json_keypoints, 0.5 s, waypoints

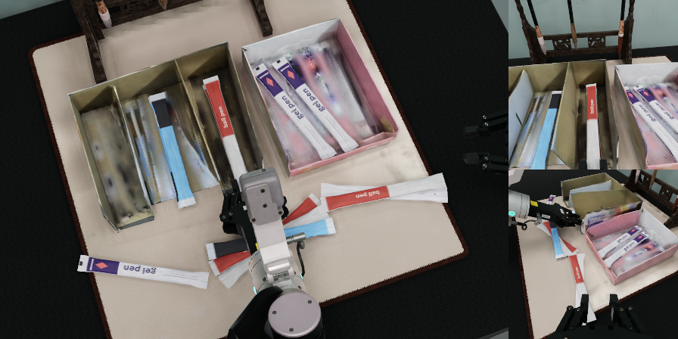R 424 -313 122, 33 82 -47, 93 -38 0, 28. L 479 -24 39, 88 -1 -48, 0 -100 1, 17. Camera 179 49 1000, 31 -9 -95, -28 -96 0
{"right": {"points": [383.5, -411.0, 178.7, 401.6, -304.1, 122.1, 445.7, -322.0, 122.3]}, "left": {"points": [373.8, -23.4, 96.7, 479.2, -42.8, 39.4, 479.3, -5.7, 39.2]}}

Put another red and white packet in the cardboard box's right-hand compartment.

{"right": {"points": [383.7, -411.0, 178.8, 401.6, -304.0, 122.2, 446.1, -322.1, 122.4]}, "left": {"points": [378.7, -24.0, 88.7, 483.1, -41.1, 29.4, 483.0, -6.8, 29.3]}}
